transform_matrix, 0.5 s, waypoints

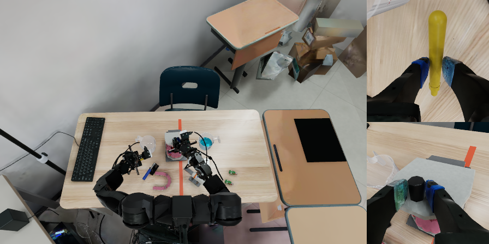R 401 28 176, 73 47 -49, 42 -88 -23, 20. L 323 249 59, 27 0 -96, -91 -33 -26, 16. Camera -113 7 1295, 49 -2 -87, -2 -100 1
right matrix: 0.535 0.417 0.735 0.401 0.034 -0.880 0.475 0.028 0.844 -0.229 -0.485 0.176; gripper: 0.020
left matrix: 0.317 -0.908 0.272 0.323 -0.944 -0.331 -0.003 0.249 0.093 -0.256 -0.962 0.059; gripper: 0.016

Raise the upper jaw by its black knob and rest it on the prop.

right matrix: 0.796 0.322 0.513 0.440 0.063 -0.886 0.458 0.031 0.602 -0.333 -0.726 0.199; gripper: 0.000
left matrix: 0.391 -0.774 0.498 0.328 -0.814 -0.544 -0.205 0.222 0.430 -0.325 -0.842 0.091; gripper: 0.000
